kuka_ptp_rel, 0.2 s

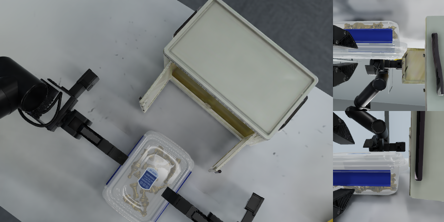R joints -12 -32 48 -58 -63 41 64, 196 -58 60, -7 98 -18, 1 -18 -98, 79. L joints 7 22 -10 -69 34 55 -76, 187 79 82, 6 -99 -9, 1 -9 100, 26. Camera 225 -33 954, 14 12 -98, 65 -76 0

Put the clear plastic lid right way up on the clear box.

R: GRIP(78.8)
L: PTP_REL {A1 0.00, A2 -0.03, A3 0.02, A4 -0.04, A5 0.04, A6 0.04, A7 0.06}
L: GRIP(26.6)
